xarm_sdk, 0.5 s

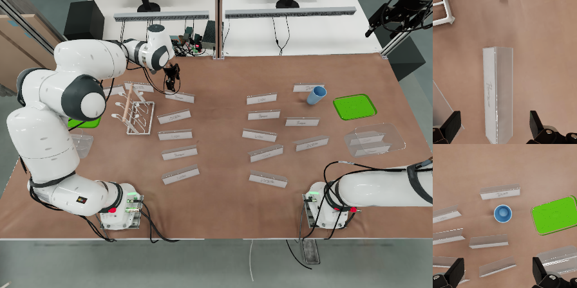R 551 -595 476, 3 0 -100, -11 -99 0, 88. L 643 271 107, 0 0 -100, 97 -23 0, 89. Camera -53 22 936, 35 1 -94, -1 -100 -1
right.set_servo_cartesian([550.6, -594.6, 475.8, -179.7, -1.4, -6.1])
right.set_gripper_position(843)
left.set_servo_cartesian([642.9, 271.3, 107.4, -179.9, -0.3, 76.5])
left.set_gripper_position(850)

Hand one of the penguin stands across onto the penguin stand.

right.set_gripper_position(850)
left.set_servo_cartesian([641.0, 277.5, 73.2, -179.8, 0.0, 76.6])
